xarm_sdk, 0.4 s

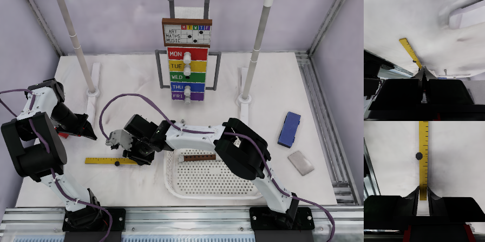R 204 170 36, 1 59 -81, 100 -6 -3, 21. L 270 338 90, -5 -19 -98, 96 -27 0, 0. Camera -175 0 944, 51 2 -86, 0 -100 -2
right.set_servo_cartesian([204.4, 170.1, 35.7, -177.8, -36.0, 85.4])
right.set_gripper_position(202)
left.set_servo_cartesian([270.1, 338.3, 89.7, -180.0, 11.5, 74.2])
left.set_gripper_position(0)

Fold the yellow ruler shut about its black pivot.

right.set_servo_cartesian([194.0, 182.6, 44.6, -179.7, -40.7, 72.8])
right.set_gripper_position(0)
left.set_servo_cartesian([269.7, 309.4, 75.1, -180.1, 11.7, 74.0])
